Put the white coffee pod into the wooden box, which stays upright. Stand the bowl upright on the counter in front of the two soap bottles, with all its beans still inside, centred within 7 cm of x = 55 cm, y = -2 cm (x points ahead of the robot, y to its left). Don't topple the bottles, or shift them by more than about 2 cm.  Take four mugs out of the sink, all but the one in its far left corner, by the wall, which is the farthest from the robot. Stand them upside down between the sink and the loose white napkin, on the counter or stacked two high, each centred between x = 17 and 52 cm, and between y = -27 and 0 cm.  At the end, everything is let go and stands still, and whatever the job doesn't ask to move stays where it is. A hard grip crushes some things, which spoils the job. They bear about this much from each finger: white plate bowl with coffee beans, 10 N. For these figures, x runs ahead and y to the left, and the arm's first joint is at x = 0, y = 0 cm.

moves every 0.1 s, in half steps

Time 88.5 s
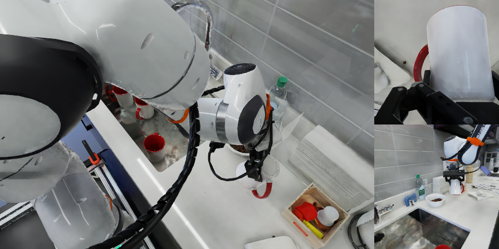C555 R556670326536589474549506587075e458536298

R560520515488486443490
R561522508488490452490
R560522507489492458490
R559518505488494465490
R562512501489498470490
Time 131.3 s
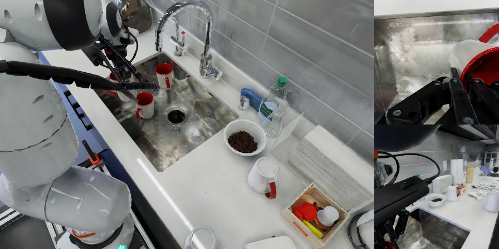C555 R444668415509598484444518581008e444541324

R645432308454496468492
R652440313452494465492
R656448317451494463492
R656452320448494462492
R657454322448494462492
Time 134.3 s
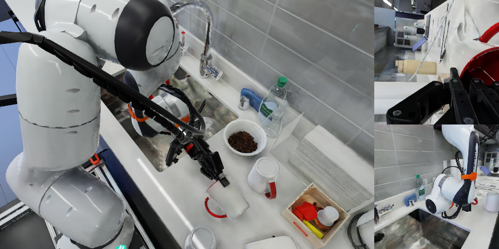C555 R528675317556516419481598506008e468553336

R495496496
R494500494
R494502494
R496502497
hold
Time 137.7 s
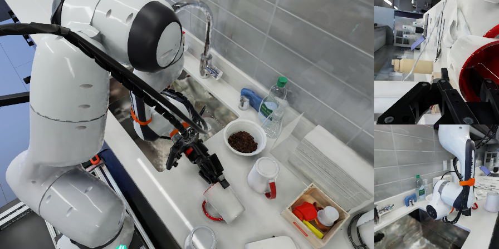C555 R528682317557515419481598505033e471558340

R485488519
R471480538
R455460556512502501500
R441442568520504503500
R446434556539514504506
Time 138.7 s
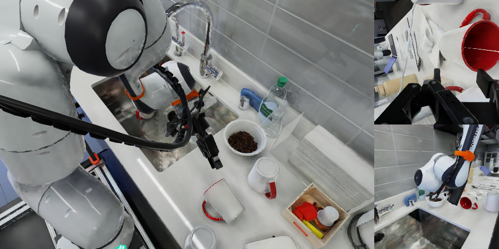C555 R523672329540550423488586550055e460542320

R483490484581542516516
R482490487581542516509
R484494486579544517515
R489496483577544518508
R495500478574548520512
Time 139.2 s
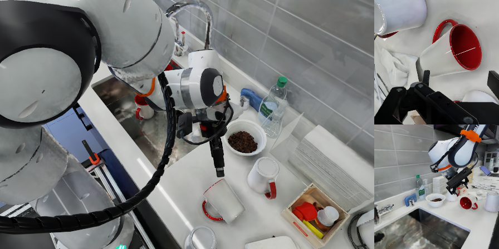C555 R524672326513583446505554584077e453535301

R501502472573550522505
R510506468568552525508
R517510464566552526500
R528516458560554532505
R536518453556556533500
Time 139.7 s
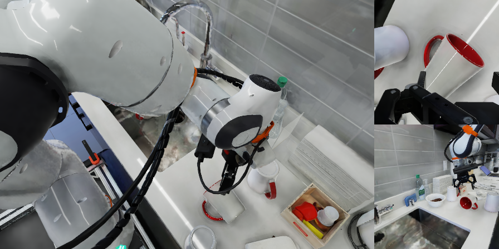C555 R526673317483597483533521592086e453535292

R551520448552556538500
R560526443546554544500
R566530440543554547500
R573534441540552549500
R570538445538550550500
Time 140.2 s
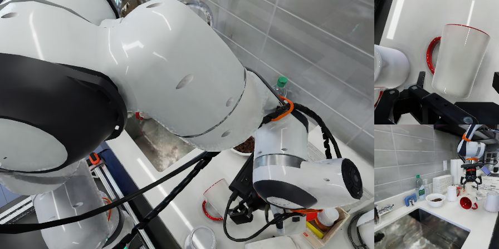C555 R533676305458588523564510577087e470540296

R570540449537548548500
R558538465532542544500
R548536475530536539500
R535528493523524531500
R524520507519516524500
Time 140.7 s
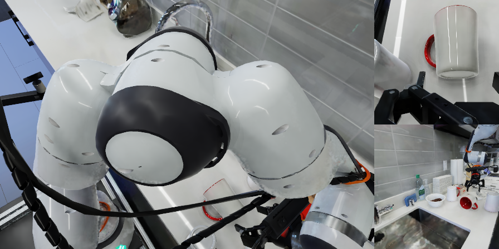C555 R539682297446569549578519560087e494554297

R519510515514508513500
R517502518510504506500
R516496517507502501500
R516492517506502499500
R515490515506502499500
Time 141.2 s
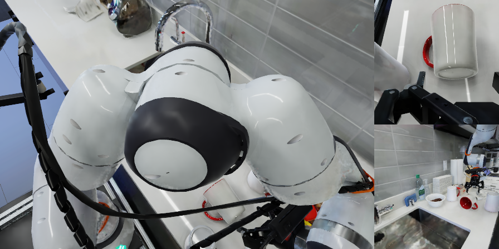C555 R540684297444565551578521559087e499558298

R512492514506504499500
R510494510
R506498506
hold
hold
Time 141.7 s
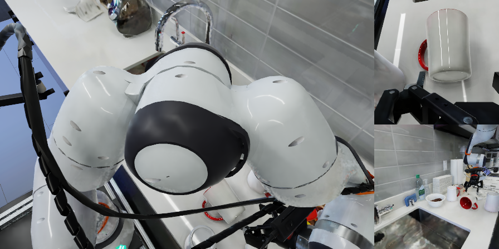C555 R542683299445564554579519558087e499558297

hold
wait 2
R485514506506500494500
R473528512510500490500
R459542524514498488500
R448554530511498487500
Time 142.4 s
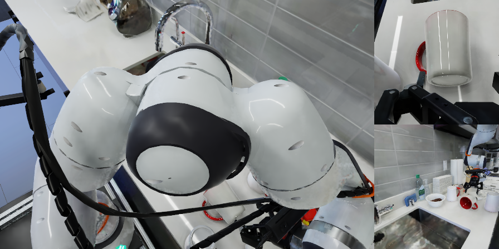C555 R539686301446562557579515559087e499559297

R448556534508500489500
R449554536502500492500
R458544531501500493500
R464536526499498494500
R473526517499498494500
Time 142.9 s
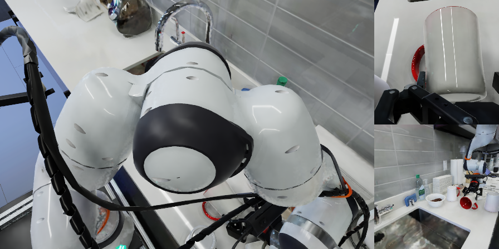C555 R533693308447561560580512559087e500559298

R478518510496498493500
R482514505496498493500
R484512504496498493500
R484510504498498492500
R486508503498498492500
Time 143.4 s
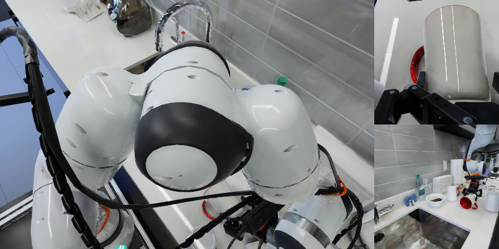C555 R531695309447561560580511559087e500559298

R486508503497498495460
R488506502497498495460
R488506502497498495460
R489504501497498495460
R488504499497498495460
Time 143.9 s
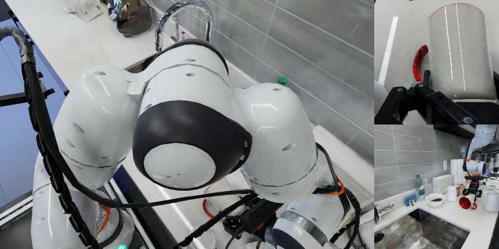C555 R531695309448562559580510559076e499559299

R490504498498498496460
R492504498
R495504496
R497504495
R500504496
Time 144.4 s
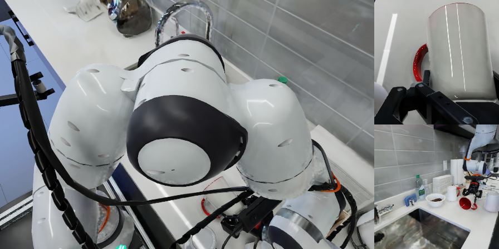C555 R530695310449563559580509560076e497557299

R500478496498500501490
R500454496496500500490
R500426500480500492490
R501400506466500487490
R498384526448502480490
R495374546438504474490
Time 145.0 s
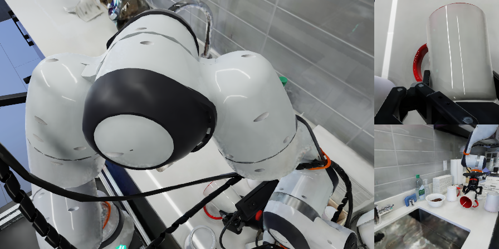C555 R531689308453577544580515559076e486549300

R486374559434506469490
R480380560432506466490
R474390553431508464490
R471398543432508461490
R461414530432510457490
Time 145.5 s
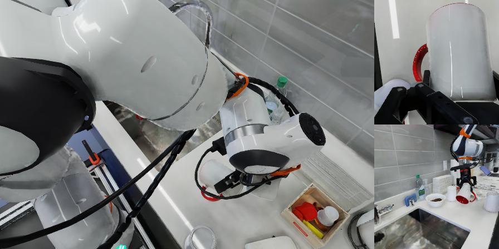C555 R527674318471596503583524551076e457536294

R455426517433510454490
R436446500433510450490
R424462486432510445490
R404480469436510443490
R392492455439508440490
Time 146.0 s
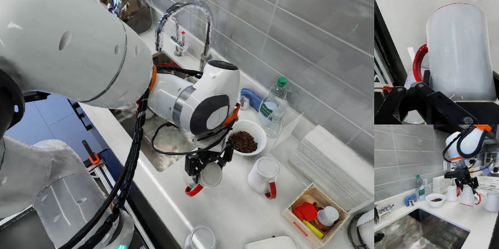C555 R511671320497593464589519541076e440534288

R395496447445508443490
R406496446448506444490
R430494453456506451490
R451494463462504454490
R481494476471504463490
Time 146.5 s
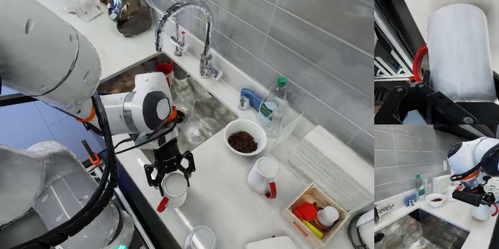C555 R489678312518578441593506537076e432534289

R500496487478504471490
R516490496484504479490
R523484501487504484490
R528478506491504487490
R531474511491502487490
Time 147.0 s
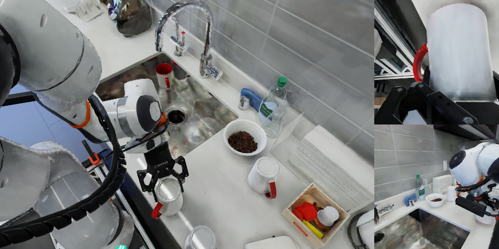C555 R486680310522574436593503536076e434534293

R533472512493502488490
R534472513493502488490
R529474512494502489490
R521482505494502494490
R511490499
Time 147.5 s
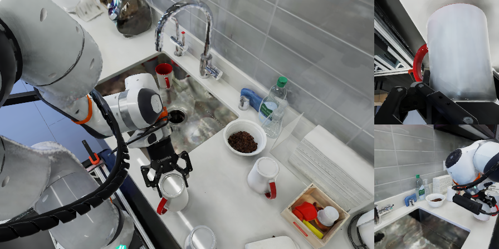C555 R490677312526571435593499536076e434534294

R504498495
R499500494
R498502496
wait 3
R500512500
R501522502
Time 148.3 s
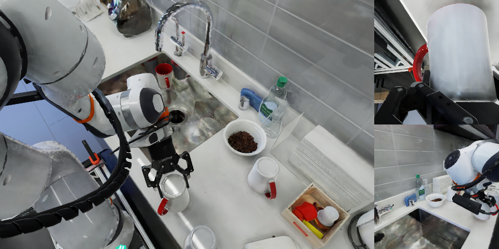C555 R491677311526570434594499535076e436534295

R501532502
R499538507
R498538508
R498534510
R498524510504500503514
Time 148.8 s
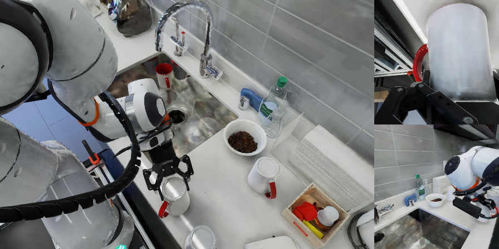C555 R491681311526569433594499535076e440534299

R498518510503500501512
R500512509503500501512
R499510507504500500505
R496510505
R495510503
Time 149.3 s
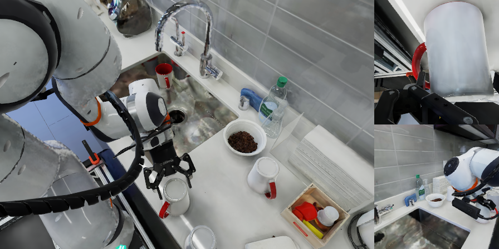C555 R491682312527569433593499535088e442534301

R495510503
R495510503
R496508500
R497506499
R498502496
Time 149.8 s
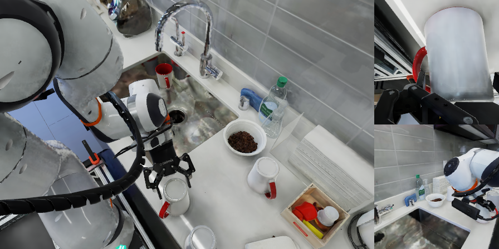C555 R491683312526570434594499535088e442534301

R493484513
R486466530
R480438547502498504500
R474410562502494508500
R472410576504484516492e410500432
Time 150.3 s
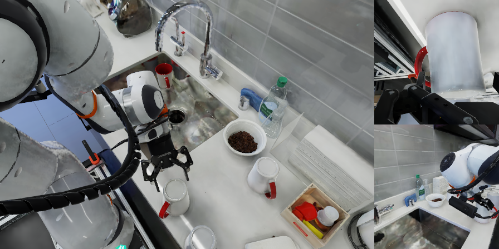C555 R489678318525572435593499536087e438534299

R469418582507476521492e420502434
R459448601511468528478
R451472617511462533484
R441494640512456539469
R433508660514452543480
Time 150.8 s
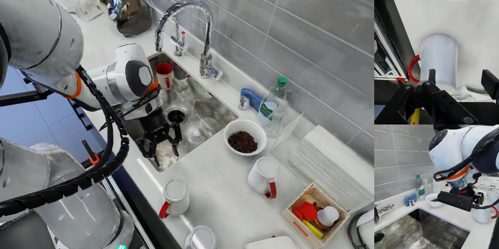C555 R484672338528580447583508555059e432534295

R430524671515446544473
R430536675515444544481
R432550674516440543488
R433560672516436543500
R435566671517434541500
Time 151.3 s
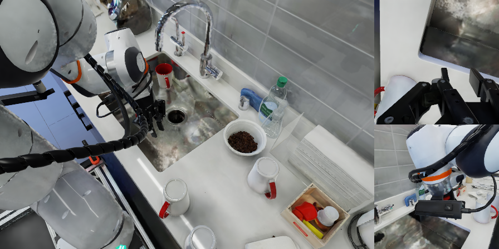C555 R474679369524592469554514583033e440535306

R436566670517434536500
R439564671516434530500
R438560673515436524500
R436556674515438519500
R435552675516440517500
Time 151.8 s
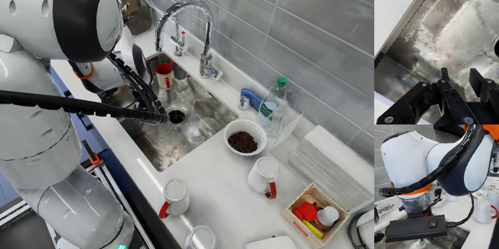C555 R463689399518598490517507598033e452541323

R436550670515442515500
R440550663516444512500
R449554643514450509500
R458556625513454507500
R472556588509462504500
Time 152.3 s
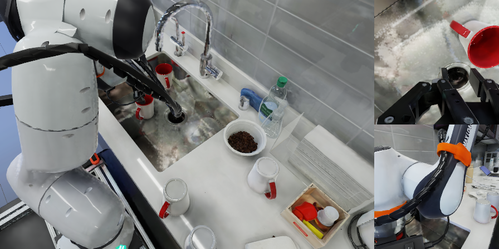C555 R453697423511599506487496599033e460551337

R486554559507468501500
R496538536504478498500
R501520522501486497500
R500506518501490497500
R502496517500492496500
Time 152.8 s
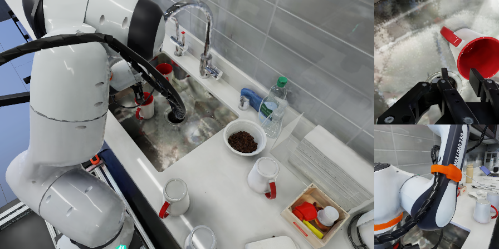C555 R451704428508599509479493598033e463557343

R503494514500492496500
R504496512500492496500
R502498508500494496500
R502498504
hold
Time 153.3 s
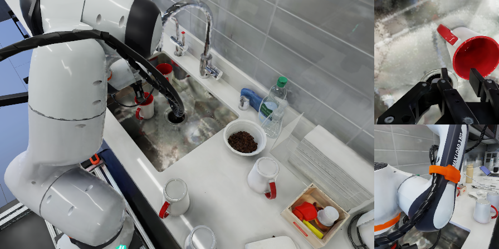C555 R451703429510599510476493597033e462557344

hold
R503498496
R503498496
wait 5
R500520500497502499500
R499542503
R498568505495502498500
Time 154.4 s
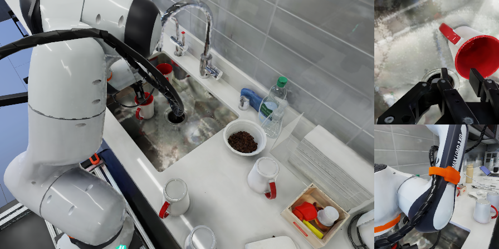C555 R452705429511599509475494597033e462558345

R498590513
R498598517
R499600519
R500586521
R498572522
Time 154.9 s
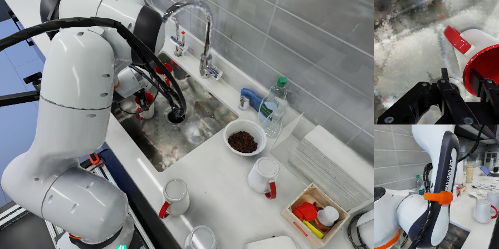C555 R453718429512599505475498597033e462566352

R495558516
R492546515
R492534515
R491526514
R491520514505502502467
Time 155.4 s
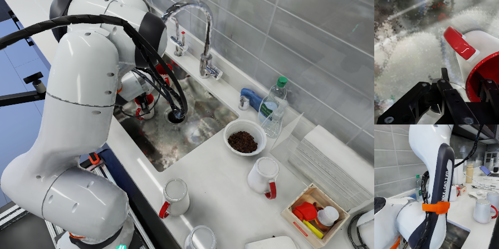C555 R454724430512599505475498597032e463571356

R492516511504502503467
R492514511504502503470
R492514506504502503481
R491516505504502503490
R494518501504504503490
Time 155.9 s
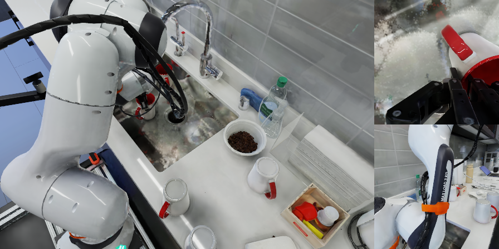C555 R454723431512599506475497597010e463571356

R495518498501504502491
R495518498
R495518498
R495516498
R495516498
R496494497497498499491
R496470497495496498491
R504428486488490495491
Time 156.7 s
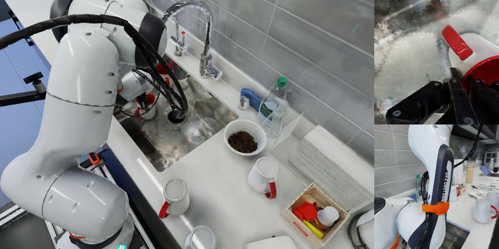C555 R453723431512599506475497597010e463570355

R512388476482486492491
R534358445476482490491
R558340417473480487491
R576342383468478487491
R584350360467476488491
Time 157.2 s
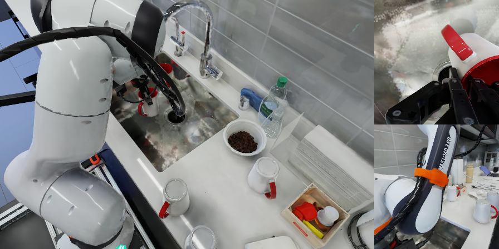C555 R461705424519598493467513593010e462559345

R584356351467476488491e454386371
R580360349468476490491e442394370
R579362349467474488491
R577362350467474488491
R579364349464474487491
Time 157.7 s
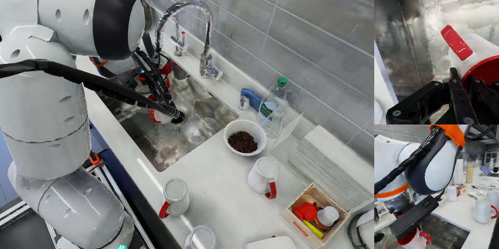C555 R478685402529593477456534583010e456545328

R576366349462474488491
R576370349459474490491
R573372348455472492491
R574378345448472491491
R576382344442470493491
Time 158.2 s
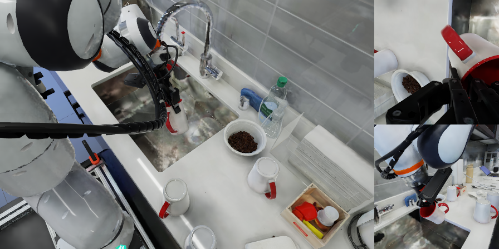C555 R493665379540582458448558563010e448537314

R583402340435468494491
R591422338431466494491
R599458336429470495491
R601486337430472496491
R601516344432478500491
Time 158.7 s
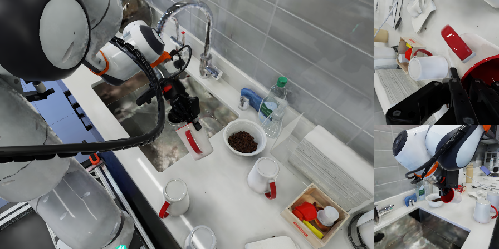C555 R510657352553558439444579526010e447536311

R597538354433480502491
R590552366438484503491
R586560380441488504491
R573556395447490503491
R567550408454492502491
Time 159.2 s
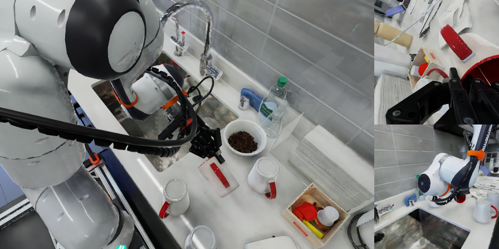C555 R526669330560536428442581493010e462542320

R555542428462494500491
R547534443467496497491
R534526462474498498491
R525520475480500497491
R517506484486500496491
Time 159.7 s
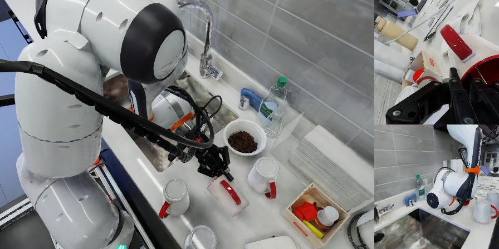C555 R532678321562526426442578478010e473550328

R511492492489502497491
R508482494491502496491
R508476494494502497491
R507476492494502497491
R504476491494502497491
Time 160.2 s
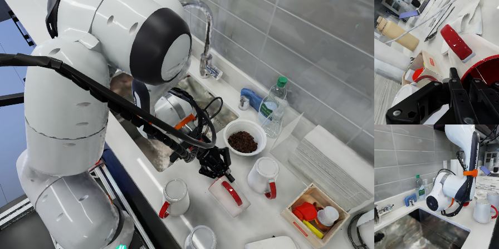C555 R533679321562524425442578477010e475552330

R502480492
R502486495
R501490497
R499494498
R498494501
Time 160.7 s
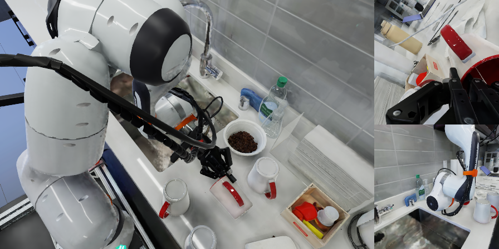C555 R534677320562521424443579476010e475552330

R498496501
R498496501
R497498499
R496498497
R496500497
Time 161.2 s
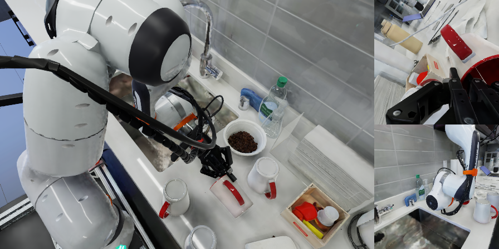C555 R534677320562522425443578475010e475552329

R496500497
R496500497
R496500497
R496510497497500506491
R498520496496500514491
R498528496493500517491
R498538496493500522491
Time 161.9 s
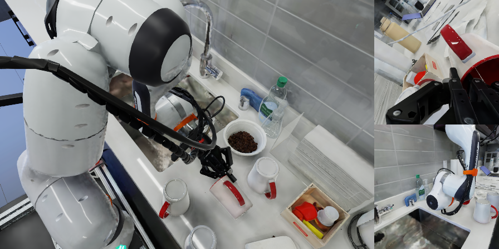C555 R534677320561522424439575472010e475552329

R499544498493500522491
R500546500493500522491
R499544503497500515491
R503542505498500510491
R505536509501502506524
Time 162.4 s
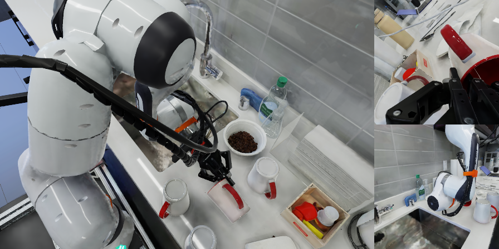C555 R533681318560524424433568469010e477553329

R506530511502502504524
R507526510502502504523
R507526510502502504513
R506526508
R504526507
